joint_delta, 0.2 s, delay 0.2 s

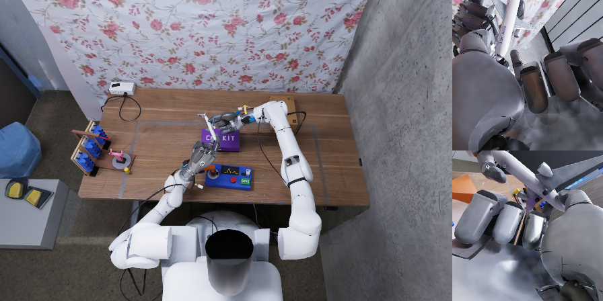R joints -3 -15 -29 -65 29 -70 58, 567 75 302, -46 85 25, -10 -33 94, 14, tips -53 -152 226, -54 -174 228, -21 -142 134, -1 -145 130, 17 -145 120. L joints 59 34 35 -101 105 32 55, 496 47 282, 99 -10 9, -12 -35 93, 36, tips -78 145 216, -79 194 217, -35 150 115, -16 152 116, 7 158 114. Camera -142 16 1306, 49 -2 -87, 0 -100 2

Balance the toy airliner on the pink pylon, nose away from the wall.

R500500500500500500500486t500500500i500500500m500500500r500500500l500500500 L475507524511482513497481t503505499i503493499l500500500
